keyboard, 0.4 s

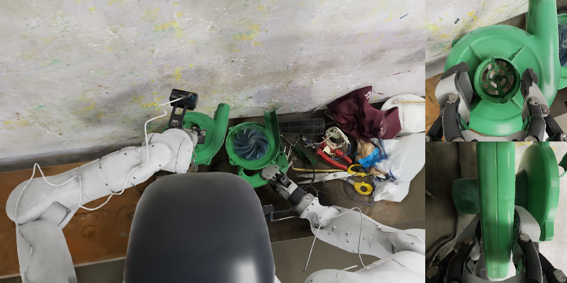R 163 1109 357, -73 7 68, -2 -100 8, 32. L -72 912 417, 14 79 59, 98 -1 -22, 63. Camera 1208, -1 92 39, 100 1 0

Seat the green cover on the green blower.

R> a1 r1 x32 L> r1 x41
